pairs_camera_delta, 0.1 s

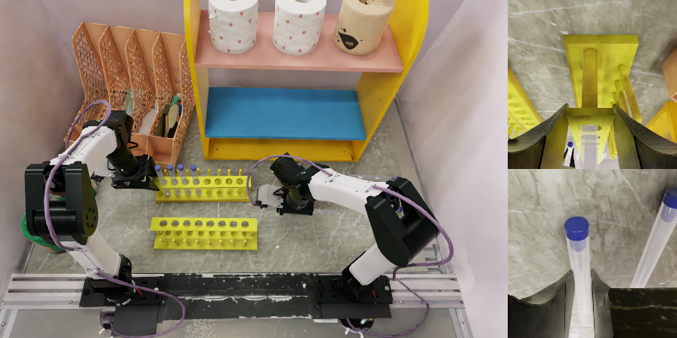R 145 122 1005, -7 36 93, 7 -93 36, 13. L -290 40 974, 10 52 85, -3 -85 52, 37. Camera 942, 4 -52 -85

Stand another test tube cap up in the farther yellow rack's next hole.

R: position x=-61 y=-62 z=-61 rotation rx=+7.3 ry=-15.9 rz=+11.8 grip=-13 | L: position x=+0 y=+0 z=+0 grip=-19
